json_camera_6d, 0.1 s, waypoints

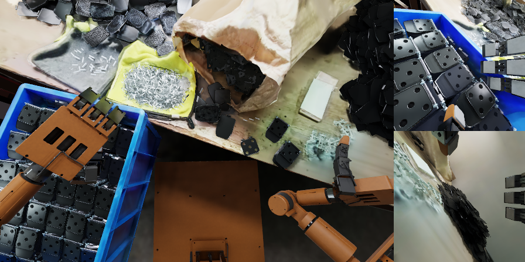R 495 36 539, -1 -85 53, -100 0 -1, 114, tips -129 -30 147, -227 -163 110, -205 -195 107, -177 -221 95. L -298 18 553, -47 10 88, -15 -99 4, 66, tips -129 49 138, -168 137 126, -129 152 127, -104 177 117. Camera 636, 1 -17 -98
{"right": {"position": [0.495, 0.036, 0.539], "rotation": [-0.011, 0.533, 0.846, -1.000, 0.001, -0.013], "gripper": 0.114, "thumb": [-0.129, -0.030, 0.147], "index": [-0.227, -0.163, 0.110], "middle": [-0.205, -0.195, 0.107], "ring": [-0.177, -0.221, 0.095]}, "left": {"position": [-0.298, 0.018, 0.553], "rotation": [-0.873, 0.112, -0.475, -0.149, -0.988, 0.039], "gripper": 0.066, "thumb": [-0.129, 0.049, 0.138], "index": [-0.168, 0.137, 0.126], "middle": [-0.129, 0.152, 0.127], "ring": [-0.104, 0.177, 0.117]}}

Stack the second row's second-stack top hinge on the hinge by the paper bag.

{"right": {"position": [0.495, 0.036, 0.538], "rotation": [-0.011, 0.533, 0.846, -1.000, 0.001, -0.013], "gripper": 0.114, "thumb": [-0.129, -0.030, 0.147], "index": [-0.226, -0.162, 0.111], "middle": [-0.203, -0.194, 0.109], "ring": [-0.176, -0.221, 0.095]}, "left": {"position": [-0.300, 0.020, 0.552], "rotation": [-0.872, 0.109, -0.476, -0.147, -0.988, 0.043], "gripper": 0.065, "thumb": [-0.129, 0.049, 0.138], "index": [-0.168, 0.138, 0.124], "middle": [-0.131, 0.155, 0.128], "ring": [-0.105, 0.179, 0.117]}}
